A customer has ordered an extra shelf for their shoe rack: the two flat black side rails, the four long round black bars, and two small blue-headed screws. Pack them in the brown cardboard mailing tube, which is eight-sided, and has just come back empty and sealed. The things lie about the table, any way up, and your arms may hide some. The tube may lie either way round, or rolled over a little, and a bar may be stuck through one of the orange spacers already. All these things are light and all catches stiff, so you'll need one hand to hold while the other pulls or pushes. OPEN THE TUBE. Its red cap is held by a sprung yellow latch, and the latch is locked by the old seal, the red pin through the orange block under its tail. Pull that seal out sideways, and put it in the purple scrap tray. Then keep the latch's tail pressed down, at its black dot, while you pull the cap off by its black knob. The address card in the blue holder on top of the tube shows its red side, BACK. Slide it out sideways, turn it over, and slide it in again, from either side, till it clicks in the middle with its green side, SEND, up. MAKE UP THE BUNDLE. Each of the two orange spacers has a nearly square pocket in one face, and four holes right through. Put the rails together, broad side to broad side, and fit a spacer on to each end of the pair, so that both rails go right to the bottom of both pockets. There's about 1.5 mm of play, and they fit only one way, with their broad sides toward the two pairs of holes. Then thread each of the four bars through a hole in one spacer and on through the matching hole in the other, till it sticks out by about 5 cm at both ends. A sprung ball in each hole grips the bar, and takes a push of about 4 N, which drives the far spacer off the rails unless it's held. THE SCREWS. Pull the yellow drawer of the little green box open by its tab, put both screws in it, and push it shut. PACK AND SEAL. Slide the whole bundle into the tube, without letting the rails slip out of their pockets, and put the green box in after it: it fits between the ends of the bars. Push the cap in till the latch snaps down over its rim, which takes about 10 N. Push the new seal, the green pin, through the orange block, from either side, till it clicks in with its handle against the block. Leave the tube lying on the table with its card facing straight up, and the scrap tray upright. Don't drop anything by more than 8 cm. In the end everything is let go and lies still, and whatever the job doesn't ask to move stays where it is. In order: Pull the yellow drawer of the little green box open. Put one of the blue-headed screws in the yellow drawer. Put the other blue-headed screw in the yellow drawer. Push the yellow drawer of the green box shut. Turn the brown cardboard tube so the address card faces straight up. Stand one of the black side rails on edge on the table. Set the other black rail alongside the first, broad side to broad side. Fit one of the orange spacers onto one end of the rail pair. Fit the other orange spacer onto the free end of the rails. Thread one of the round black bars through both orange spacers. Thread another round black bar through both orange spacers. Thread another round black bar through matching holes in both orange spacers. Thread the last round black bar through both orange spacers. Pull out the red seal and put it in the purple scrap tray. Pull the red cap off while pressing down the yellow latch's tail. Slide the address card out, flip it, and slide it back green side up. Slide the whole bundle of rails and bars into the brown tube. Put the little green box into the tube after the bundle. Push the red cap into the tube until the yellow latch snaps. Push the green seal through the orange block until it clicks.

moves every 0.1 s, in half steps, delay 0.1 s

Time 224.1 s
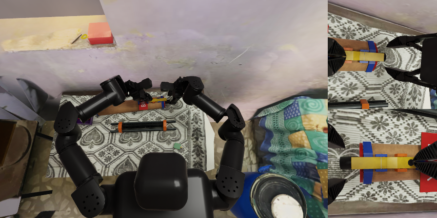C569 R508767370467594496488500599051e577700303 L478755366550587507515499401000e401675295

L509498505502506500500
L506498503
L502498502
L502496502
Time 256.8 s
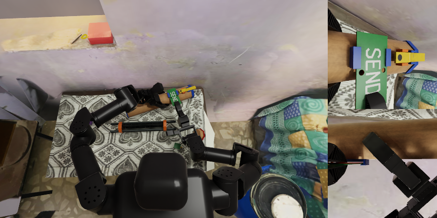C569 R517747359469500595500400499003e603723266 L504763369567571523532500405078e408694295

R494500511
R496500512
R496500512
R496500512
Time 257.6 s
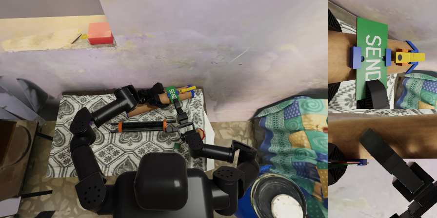C569 R515747363469500595500400499003e601723268 L504763369567571523532500405078e408694295

hold
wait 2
R500500500500500500523
R500500500500500500523
R500500500500500500519
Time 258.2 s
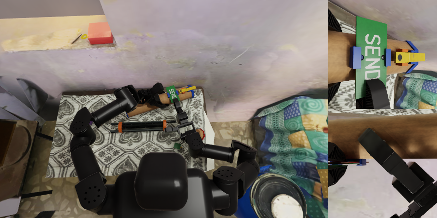C569 R515747364469500595500400499017e601723268 L504763369567571523532500405078e408694295

R500500500500500500508
hold
hold
hold
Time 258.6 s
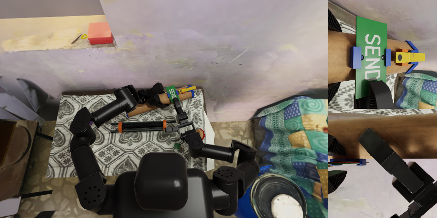C569 R515747364469500595500400499024e601723268 L504763369567571523532500405078e408694295

hold
R508500473
R517500448
R511512435490498501540
R498518439480496501540
R480518455471494504540 L476506495500504500490
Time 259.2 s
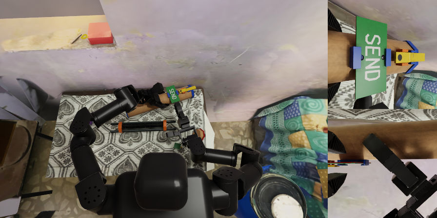C569 R517748354468505595500400506051e604722265 L504763369567571523532500405078e407694295

R470520468465492507531 L453512492500510500490
R467512475463492507520 L417522489500514502490
R468506480465492507511 L401526487500518502490
R466502481467492508500 L388528489500520502490
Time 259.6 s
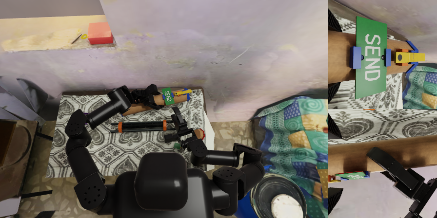C569 R511753348463527589503405530080e606720265 L494765366569571516523500403078e402694292

R468504482467492506500 L391528487500520502490
R466502481467492508500 L395530488498518502490
R464502481465492507500 L397528486498516500490e481524475
R464500481467492508500 L413524490500514500490e489526480
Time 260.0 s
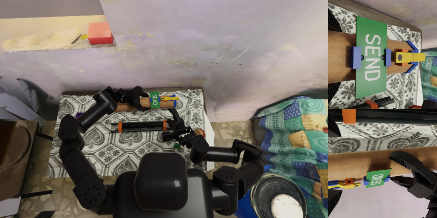C569 R503756343455550574504419558083e604719269 L470770363570571503505500400078e396695287

R466498483467494508500e482510514 L428520494500510500490
R466500481465494507500 L456518496500506500490
R466500481465494507500 L470522498500504500490
R468500484465494505500 L486524498
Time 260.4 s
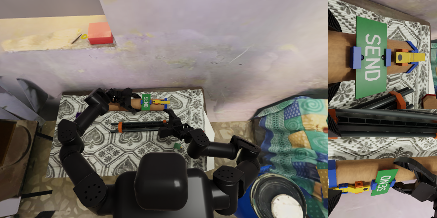C569 R495758337449566555504438578083e600720273 L460774362571571499499500400078e395698285

R469494488467494506500 L496526499
R468494486467494508500 L502516498
R470496486467494508500 L500508500
R468502486465494507500
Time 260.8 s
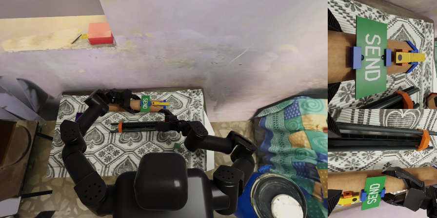C569 R488757333443575533501460592083e594721278 L459777362571571499498500400078e397700285

R467508488465494505500
R470524486465494505500
R470538486465494505500
R476546487469496504500
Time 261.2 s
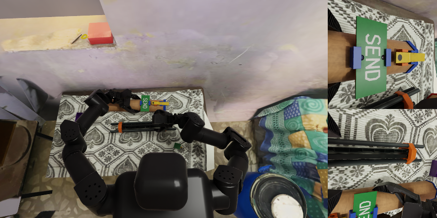C569 R481762329438578510497485599083e588723281 L459777362571571499499500400078e397700286

R478548487475496505500
R485538490481498504500
R493530491486498500500
R497514496494498501500
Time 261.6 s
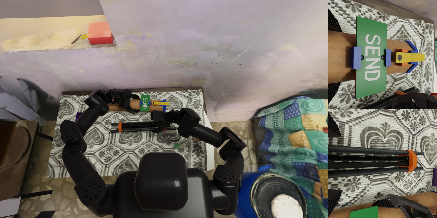C569 R478769327436577498495499600083e584725282 L459777362571571499499500400078e397700286

R498506498
R500504498
R501504496
R501504496
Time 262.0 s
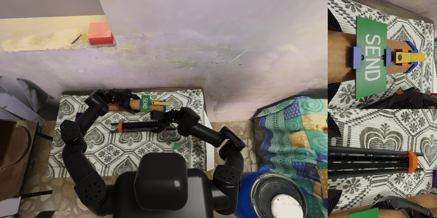C569 R477769327436577497495500600083e583726282 L459777362571571499498500400078e397700286

R501504496
R501504496
R501504496
R500504498
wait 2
R492512499
R482524498
R475532495
R474534497
R474534497
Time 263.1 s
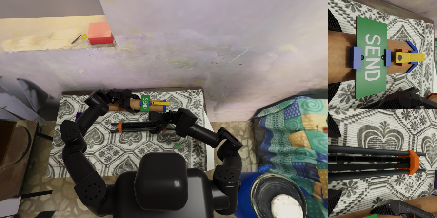C569 R473774326436577497495500600083e580727282 L459777362571571499498500400078e397700286

R476534497
R480526497
R486520498
R492510499500500498463
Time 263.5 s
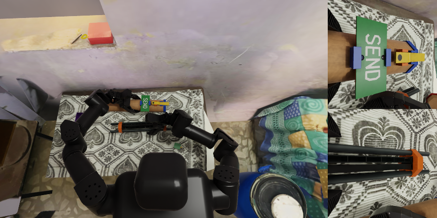C569 R469780326436577497495500600083e577729281 L459777362571571499498500400078e397700286

R498504498500500498463
R500500500500500500468
R500498502500500500485
R500498502500500500487
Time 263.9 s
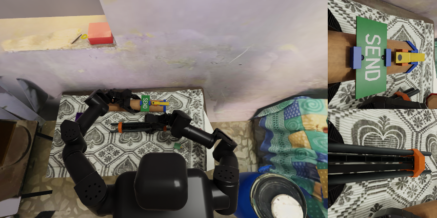C569 R469780326436577497495500600060e576729282 L459777362571571499499500400078e397700286

R500498502500500500487
R500498502500500500487
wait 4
R504480501
R506460501
R535462507
R565474513
R597490517
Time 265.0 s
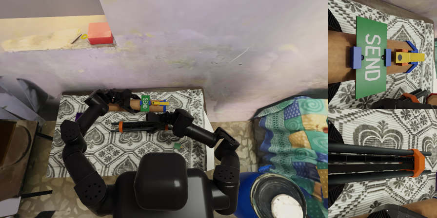C569 R476775327437577497495500600060e582726281 L459777362571571499499500400078e397700286

R603492514
R609494515
R609494515502502500490
R609494515
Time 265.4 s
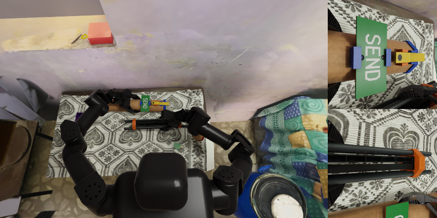C569 R498774330437577497495500600060e597721275 L459777362571571499499500400078e397700286

R609494513500502498490
R611496515e554472457
R611496517e548472456
R612498519
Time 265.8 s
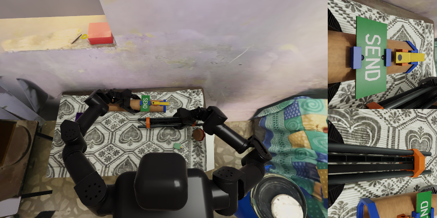C569 R519773332437578497495500600060e609714267 L459777362571571499499500400078e397700286

R612498521
R614500521500504498490
R612500519
R612500519
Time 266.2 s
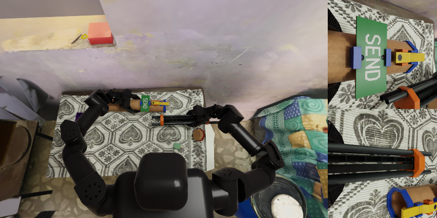C569 R539772336437578498496500600060e616708262 L459777362571571499499500400078e397700286

R612498519
R608500523500504498490
R601500528
R574502536e489514509
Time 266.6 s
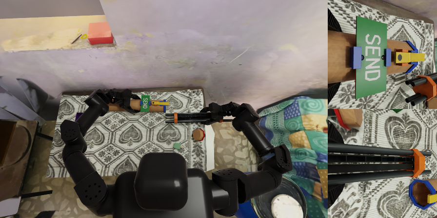C569 R563773340438578498497501600060e619704261 L459777362571571499499500400078e397700286

R554500548500504498490e479524521
R522500563
R512504576502504498490
R497504570
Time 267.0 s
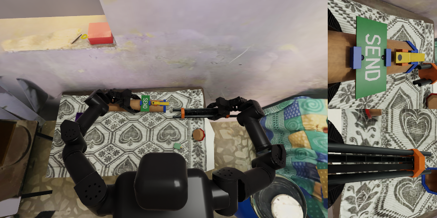C569 R570774352439580499499501600060e614708267 L459777362571571499499500400078e397700286

R492504557
R481506538502502500490
R469506522
R466506510
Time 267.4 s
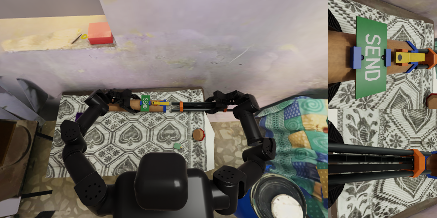C569 R567776360440580500501501600060e608711275 L459777362571571499499500400078e397700286

R469502504
R484500502
R494500501
hold
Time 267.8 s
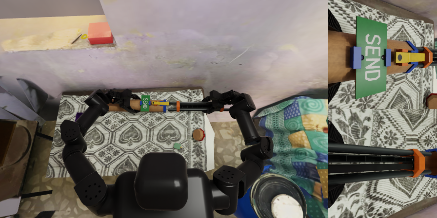C569 R563776360440580500501500600060e606712275 L459777362571571499499500400078e397700286

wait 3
R480498501
R460498501
R450498499
R456500498502498498490
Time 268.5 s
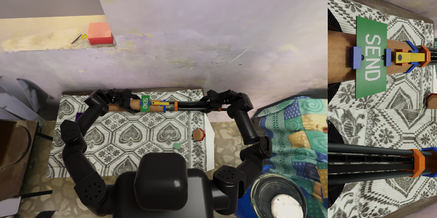C569 R557776361439580501501500600060e605712276 L459777362571571499499500400078e397700286

R470502498
R474500499
R478502499
R480500499
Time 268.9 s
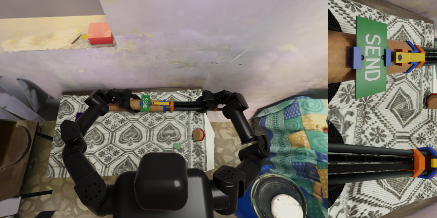C569 R552776361440580501501499600060e604713276 L459777362571571499499500400078e397700286

R484498500
R486498500
R486498500
R486498500
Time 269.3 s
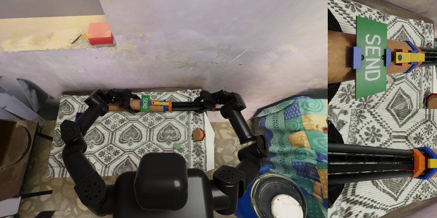C569 R549776361440580501500499600060e604714276 L459777362571571499499500400078e397700286

R486498500
R490498501
R494498501
hold
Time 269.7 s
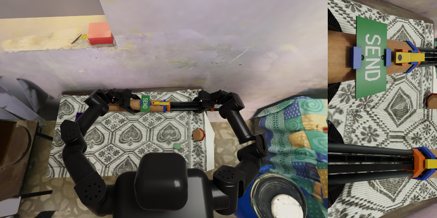C569 R547776361440580501500499600060e603714277 L459777362571571499499500400078e397700286

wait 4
R494500501
R488500500
R486498500
R488498500
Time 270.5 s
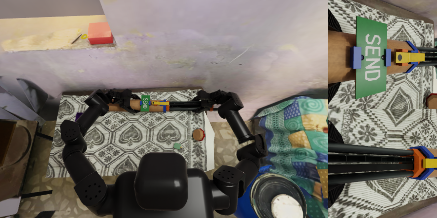C569 R545776361440580501500499600060e603715277 L459777362571571499499500400078e397700286

R492500501
R490500499
R490500499
R492500499
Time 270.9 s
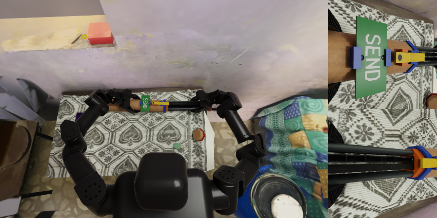C569 R543776361440580501500499600060e602715277 L459777362571571499499500400078e397700286

hold
hold
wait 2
R482500500
R464500501
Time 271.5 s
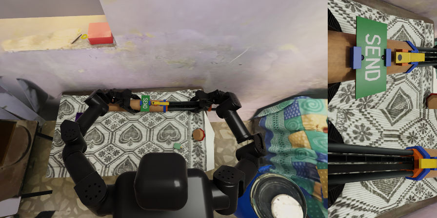C569 R543776361440580501500499600060e602715277 L459777362571571499499500400078e397700286

R449498501
R450498499
R450498499
R450498499
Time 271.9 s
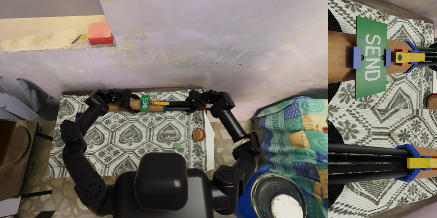C569 R533776361440580501501499600060e598717279 L459777362571571499499500400078e397700286

R450498499500502500490
R450498499
R454498500
R460500501
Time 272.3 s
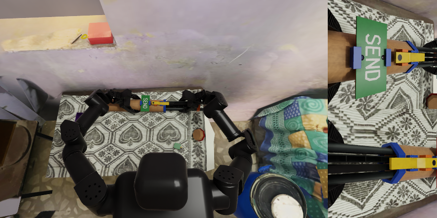C569 R523776361440580502502499600060e594719281 L459777362571571499499500400078e397700286

R466502501502500502490
R466504501501500504490
R468506500499500506490
R470508500
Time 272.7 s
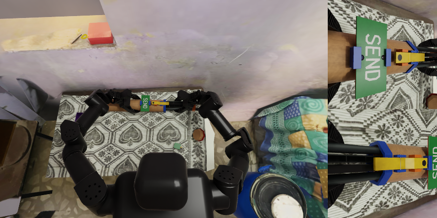C569 R515777361439579502502499600060e590720283 L459777362571571499499500400078e397700286

R474508500499500504490
R476508501
R488504500500500502529
R498502500500500502529
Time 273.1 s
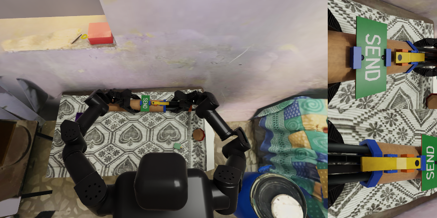C569 R510778361437578502501499600063e587722283 L459777362571571499499500400078e397700286

R504502501500500500524
R506506499500500500511
R506506499
R506506499
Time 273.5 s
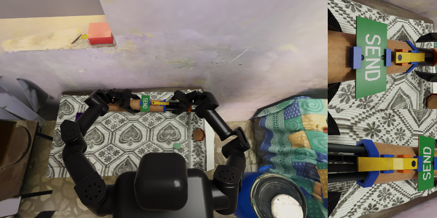C569 R510777362436577502500498600089e587722283 L459777362571571499499500400078e397700286

R506508499
R506506499
R506506499
R506506499
R506506499
R506508499
R504506499
R504504499
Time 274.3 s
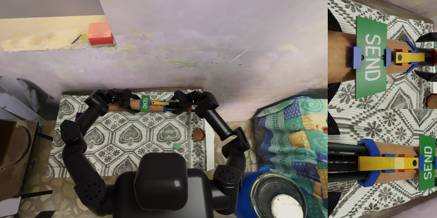C569 R510777362436577502501498600089e588722283 L459777362571571499499500400078e397700286

R502504498
R502504498
R502504498
R502504498
R502504498
R502502498
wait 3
R529498498
R553496499
R581494501
R587494500498500502500
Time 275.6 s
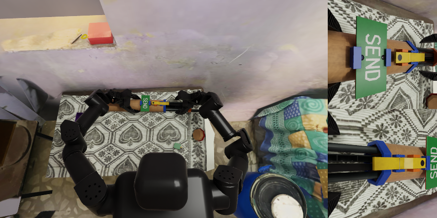C569 R517777361436577502501498600089e591721282 L459777362571571499499500400078e397700286

R593500500
R589504500
R585510499500502502500
R583514499
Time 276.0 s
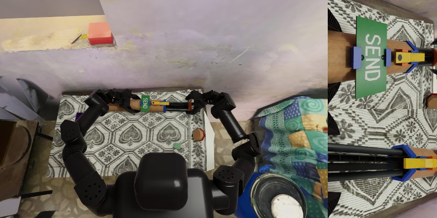C569 R537777362435576502501498600089e599717278 L459777362571571499499500400078e397700286

R575518498
R569516499498500502500
R551512499
R536508501
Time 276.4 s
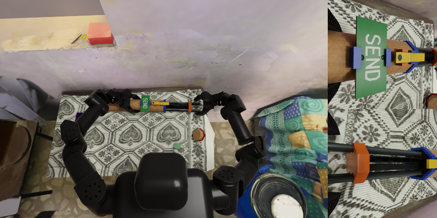C569 R549780361434576501501500600089e602716276 L459777362571571499499500400078e397700286

R514500502500500500460
R506498503500500500460
R500496502500500500462
R500496502500500500479
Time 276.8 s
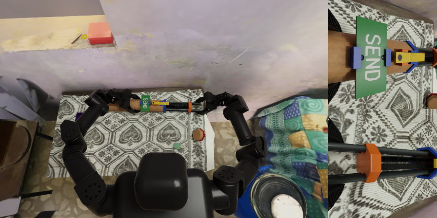C569 R553781361435576501501500600059e602716276 L459777362571571499499500400078e397700286

R500496502500500500487
R500496502502500500487
R500496502502500500487
R498496502
R498496502
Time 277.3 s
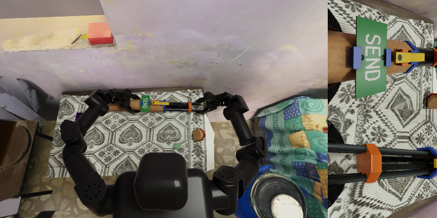C569 R553780361435576501501500600059e602716276 L459777362571571499499500400078e397700286

R498496502
R498496502e494506501
R498498502e494506501
R496498501
R496498501
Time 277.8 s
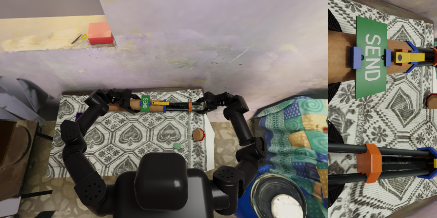C569 R553780361435576501501499600059e602716276 L459777362571571499499500400078e397700286

R496498501
R496498501
R496500501
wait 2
R476496501
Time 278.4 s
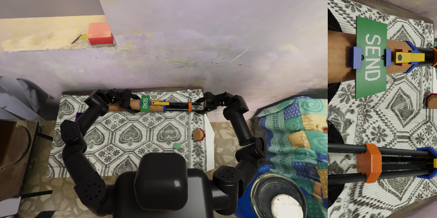C569 R553780361435576501501499600059e602717276 L459777362571571499499500400078e397700286

R453496502
R435494501
R434496499500498498490
R434496499
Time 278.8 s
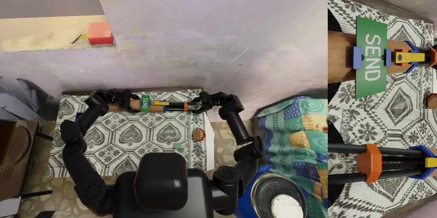C569 R543780361435576501502500600059e600718277 L459777362571571499499500400078e397700286

R433494501
R433492501
R431492501502500498490
R437492502
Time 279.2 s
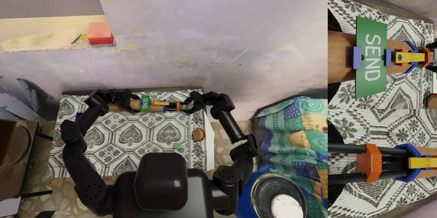C569 R530779361436577501502500600059e596720278 L459777362571571499499500400078e397700286

R445494501
R455494502
R459496503
R466496501
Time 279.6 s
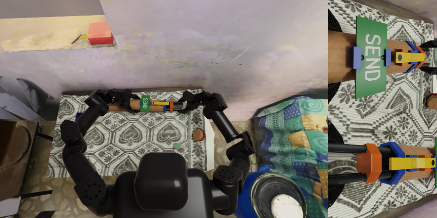C569 R521779361436577501502500600059e592722280 L459777362571571499499500400078e397700286

R471496502
R484496502
R492498501
R496498501
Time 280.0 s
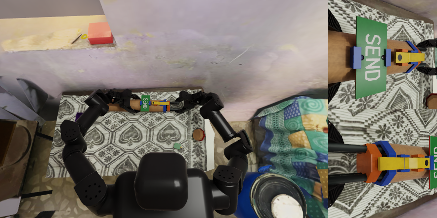C569 R517778361436577501502500600059e590722281 L459777362571571499499500400078e397700286

R496498501
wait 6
R494500499
R490500501
R492500501
hold
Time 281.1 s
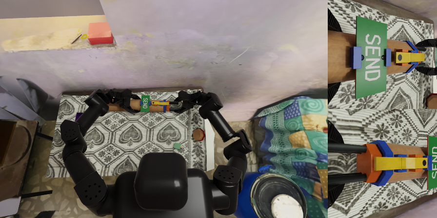C569 R515778361436577502501499600059e589722281 L459777362571571499499500400078e397700286

hold
hold
hold
R500502500
R500504500
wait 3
